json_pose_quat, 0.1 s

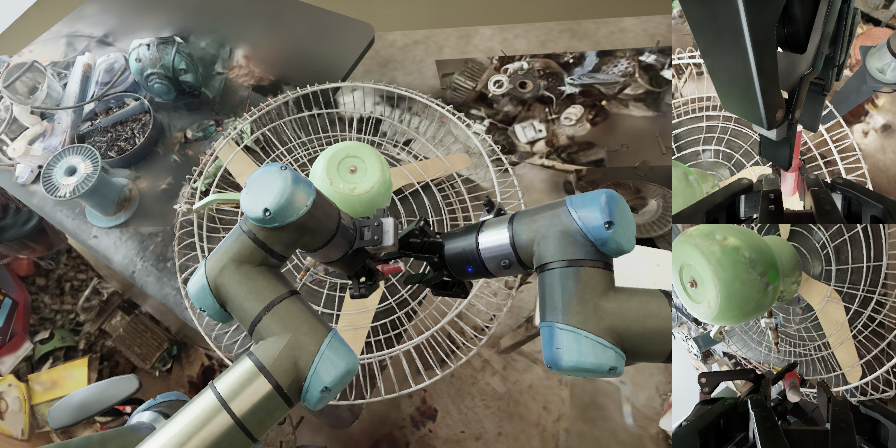R 371 -3 327, 5 70 -71, -58 -56 -60, 49. L 375 31 295, 0 -36 -93, -100 0 0, 17. Camera 153 3 1021, 39 13 -91, 5 -99 -13
{"right": {"position": [0.371, -0.003, 0.327], "rotation": [0.371, -0.878, 0.289, 0.091], "gripper": 0.049}, "left": {"position": [0.375, 0.031, 0.295], "rotation": [0.133, 0.695, -0.695, 0.130], "gripper": 0.017}}

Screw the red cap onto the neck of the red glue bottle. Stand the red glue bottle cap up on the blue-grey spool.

{"right": {"position": [0.371, -0.008, 0.333], "gripper": 0.050}, "left": {"gripper": 0.000}}
